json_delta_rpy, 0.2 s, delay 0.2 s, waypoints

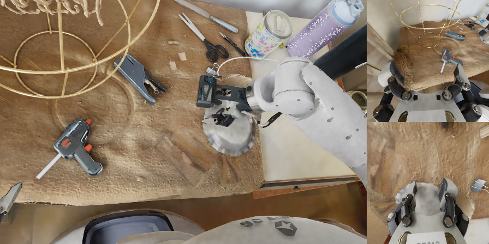R 407 -126 17, 11 41 -91, 97 -24 0, 56. L 251 339 154, 92 -28 -27, -29 -96 1, 126. Camera 148 188 719, 30 -32 -90, -10 -95 30

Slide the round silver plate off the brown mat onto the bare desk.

{"right": {"position": {"x": -28.7, "y": -50.5, "z": 2.4}, "rotation": {"roll": -0.2, "pitch": 0.6, "yaw": 1.0}, "grip": 0.44}}
